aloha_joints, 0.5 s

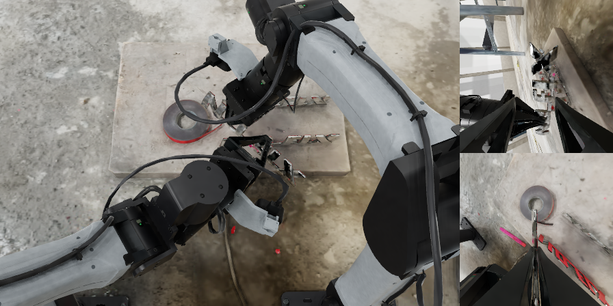R joints 20 103 87 -69 -24 -21, 309 -45 103, -6 42 -91, 65 -67 -35, 6. L joints -58 73 30 22 -12 86, 234 -80 118, 66 -66 -35, -24 26 -94, 62. Camera 2 2 700, 37 -6 -93, -2 -100 6
[-1.017, 1.282, 0.526, 0.390, -0.213, 1.496, 0.63, 0.350, 1.801, 1.523, -1.201, -0.421, -0.359, 0.07]

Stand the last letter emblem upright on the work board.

[-1.088, 0.986, 0.427, 0.166, -0.291, 1.466, 0.63, 0.293, 1.953, 1.738, -1.274, -0.382, -0.638, 0.00]
